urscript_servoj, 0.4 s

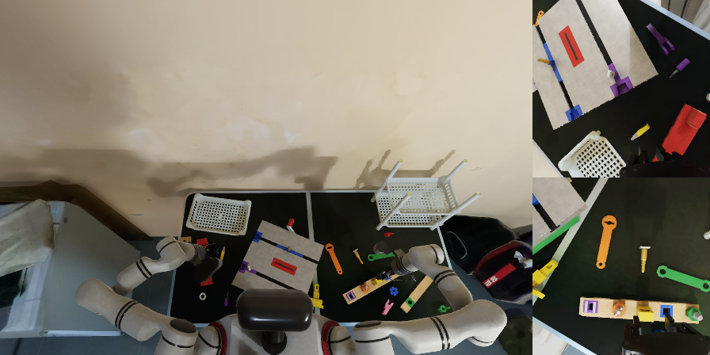R joints 13 40 -122 -94 -83 -63 159, 244 -434 136, 6 6 -100, 51 -86 -2, 40. L joints -28 -59 115 116 103 71 -90, 310 228 163, 23 -22 -95, -60 74 -32, 18. Camera -12 21 1329, 50 0 -87, 0 -100 0
servoj([0.2253, 0.6958, -2.1244, -1.6432, -1.4524, -1.1037, 2.7741]) # right
rq_move(91) # right
servoj([-0.4832, -1.0305, 2.0108, 2.0214, 1.8044, 1.2371, -1.5753]) # left
rq_move(182) # left

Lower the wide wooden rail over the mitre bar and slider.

servoj([0.2621, 0.7475, -2.1682, -1.6293, -1.5443, -1.1419, 2.8970]) # right
rq_move(86) # right
servoj([-0.3428, -1.0051, 1.9657, 1.9720, 1.7786, 1.1360, -1.4560]) # left
rq_move(184) # left
